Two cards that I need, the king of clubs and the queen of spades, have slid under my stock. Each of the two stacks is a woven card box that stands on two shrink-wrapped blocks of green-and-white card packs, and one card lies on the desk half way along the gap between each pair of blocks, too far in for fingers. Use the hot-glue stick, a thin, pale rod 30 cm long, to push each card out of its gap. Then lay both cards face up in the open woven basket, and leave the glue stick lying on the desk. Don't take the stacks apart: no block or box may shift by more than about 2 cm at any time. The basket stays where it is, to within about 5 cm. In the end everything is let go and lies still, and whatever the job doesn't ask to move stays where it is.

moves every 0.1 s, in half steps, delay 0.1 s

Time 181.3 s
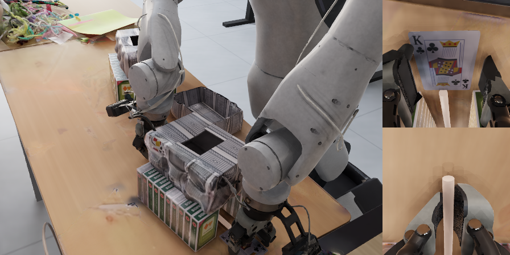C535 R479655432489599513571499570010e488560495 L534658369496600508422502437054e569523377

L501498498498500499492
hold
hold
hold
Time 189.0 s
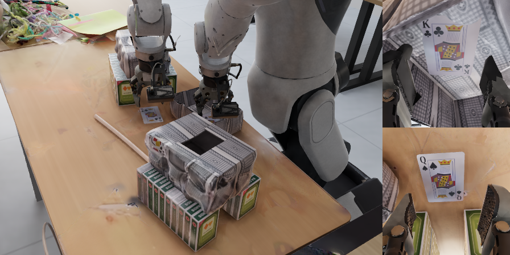C535 R477645477499600504403500475065e470515517 L522648474506599509401507489061e533530412

R506502502 L496418502
R504500501 L496432502e517470473
L499462502e512492479
L499488504
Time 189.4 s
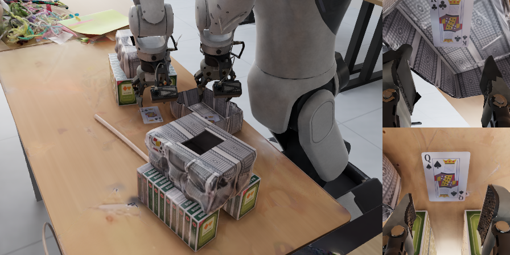C535 R478645478499600504404501473065e470515516 L521634474505599509401506489061e535523408

L505500503
L503502502
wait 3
L507496490500498500500
L512492479500496500500
R499504504 L523480453498492499500
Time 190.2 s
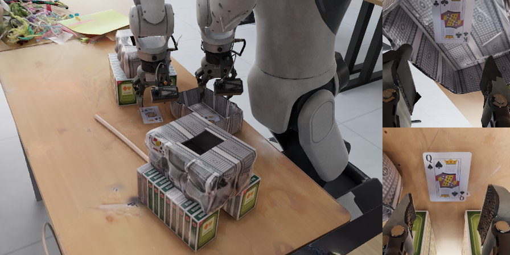C535 R478645478500600504404501473065e470515516 L522634472506599509401507488061e538522404

R498508510 L533472433498490499500e551484431
R495514524503502500500 L543464411499486502500e575478411
R493520531 L552460405499484502500
R493522531 L555460397497482500500
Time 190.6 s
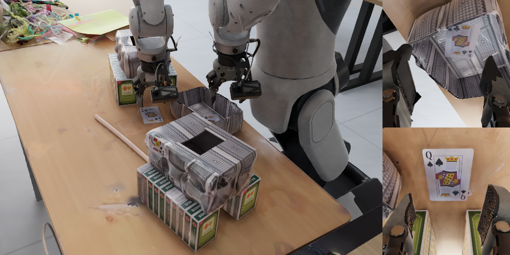C535 R477647481500600505404501473065e470516517 L531627456505600508402507479061e551517391

R494522533501502498500 L554460396499482502500
R496522527 L553464400499484502500e641482426
R497522522 L551468406499484502500e651494438
R498522513 L543476425502484501500
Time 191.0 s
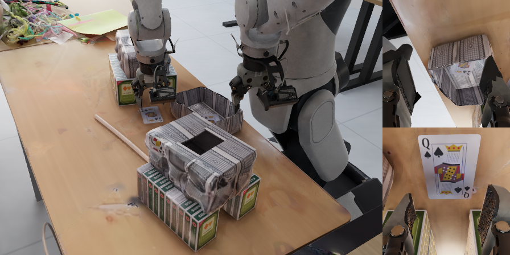C535 R477651485501600505404502473065e468518518 L542620436504600508405506468061e574512378

R495522507503502500500 L532480437500488503500
R496520502 L521486456499492502500
R498516503e494518505 L514490473499494502500
R498510503e494512508 L504494488
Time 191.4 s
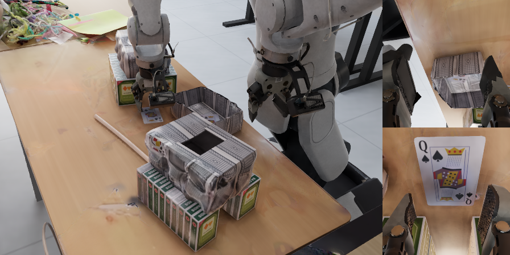C535 R477655486501600506404503474065e468521518 L548618426502600508407505463061e592511373

L501496496
hold
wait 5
R500504500
R500508500
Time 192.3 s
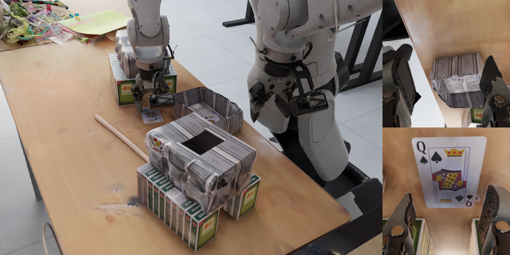C535 R476656486501600506403503474065e467523518 L548617426502600508408505462061e594511373

R499510502
R499510502
R500508500
R500506500
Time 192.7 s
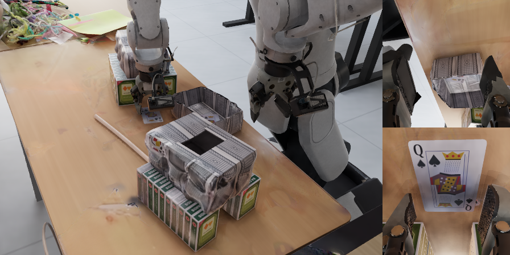C535 R476657486501600506403503475065e467524518 L548617426502600508408505462061e594511373

R500506500
R500506500
R502506501
R500500500
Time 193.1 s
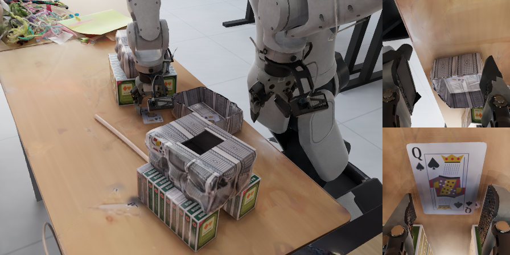C535 R476658486501600506403503474065e467525518 L548617426502600508408505462061e594511373

hold
R500498500
R502496501
hold
R502498501500500500493
R500500500500500500493
R500500500500500500495
hold
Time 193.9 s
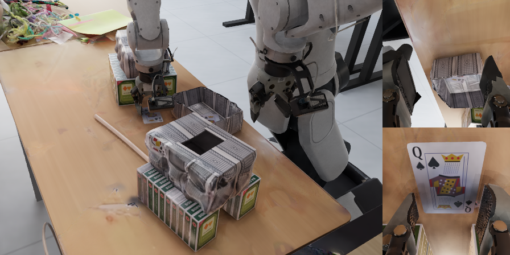C535 R476657486501600506403502474059e467524518 L548617426502600508408505462061e594511373

hold
hold
hold
hold
hold
hold
hold
R502500501
hold
R500502500
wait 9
R500502500
hold
R500502500500500500489
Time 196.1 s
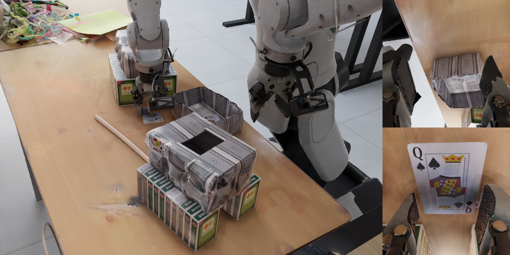C535 R476658486501600506403502474059e467524518 L548617426502600508408505462061e594511373

R500502500500500500489
R503502502501500498493
R508502503
R508502503
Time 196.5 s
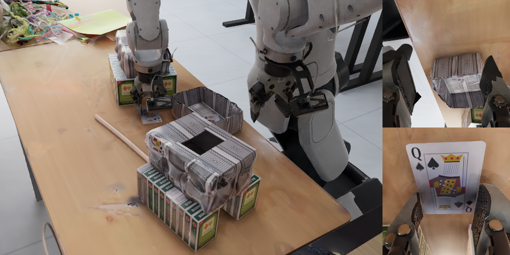C535 R475658486500600506403502475052e467524518 L548617426502600508408505462061e594511373

R508502503
R508502503501500498507
R508502503
R508502503
R508502503
R508502503
R508502503
R508502503
R508502503
R508502503500500500500
R506504502499500502500
R508502503
R508502503
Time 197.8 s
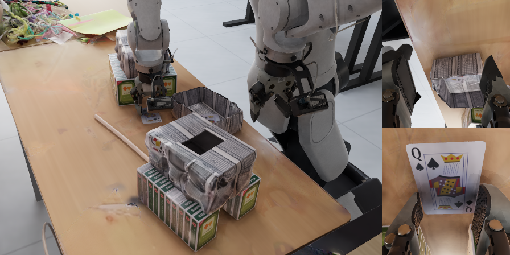C535 R475658486499600506403500475051e467524518 L548617426502600508408505462061e594511373

R508494503
R508486503
R502470501
R498458499
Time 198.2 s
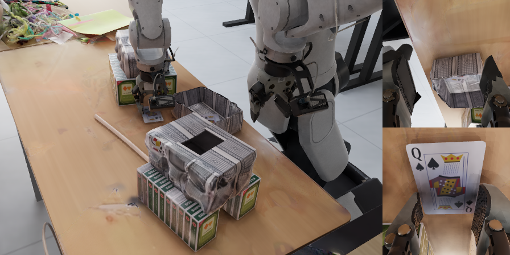C535 R476655487499600506403501475051e468521519 L548617426502600508408505462061e594511373

R501438496
R502424494
R500426490e502452536
R501436488e500464534
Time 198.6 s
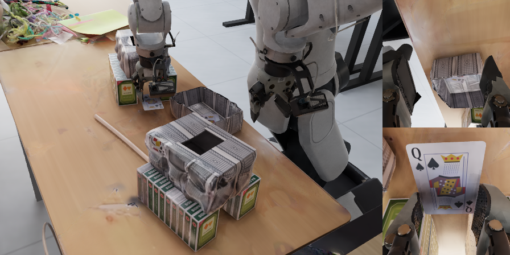C535 R476642486499600507403501475051e468513522 L548617426502600508408505462061e594511373

R504456491
R502472494
R501486498
R503494500
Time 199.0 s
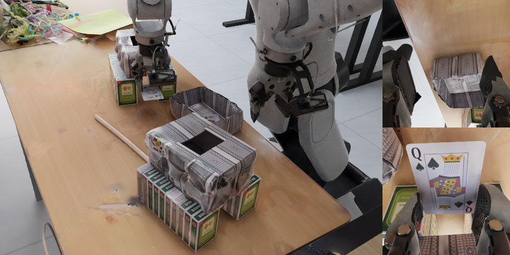C535 R476636485499600506403501475051e469509526 L548617426502600508408505462061e594511373

R503496500
hold
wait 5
R513500499
R523498495
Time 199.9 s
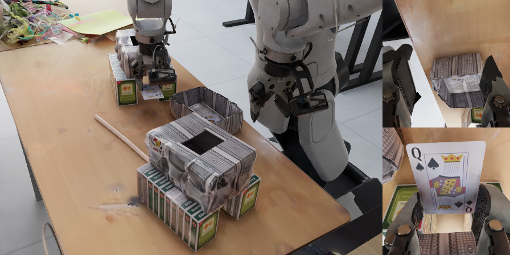C535 R478636484499600506403501475051e469509525 L548617426502600508408505462061e594511373

R552496488501504498500
R576496483501508498500
R602498484501508496500
R611498488502508494500e498528474
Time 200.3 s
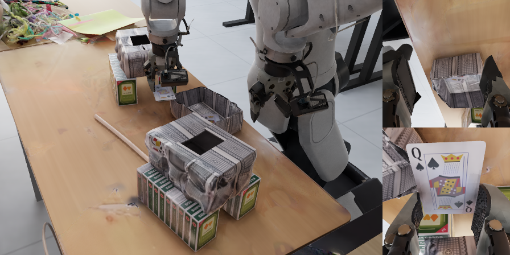C535 R490635481500600506402502482051e470510522 L548617426502600508408505462061e594511373

R609500501503508492500e495534479
R604502515504508491500
R581512518505504493500
R562522512502502497500
